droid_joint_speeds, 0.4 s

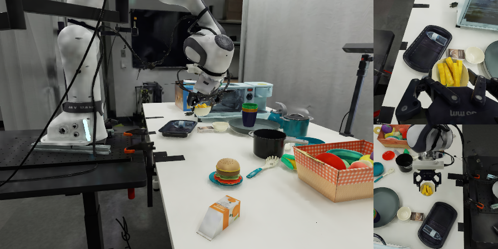R joints 0 12 -8 -138 54 127 35, 454 69 139, -3 64 -77, 100 8 2, 81. Camera 155 -952 348, 22 94 -25, 97 -22 0

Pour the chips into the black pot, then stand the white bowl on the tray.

[-0.08, 0.09, -0.09, 0.21, -0.13, -0.10, 0.05, 0.52]
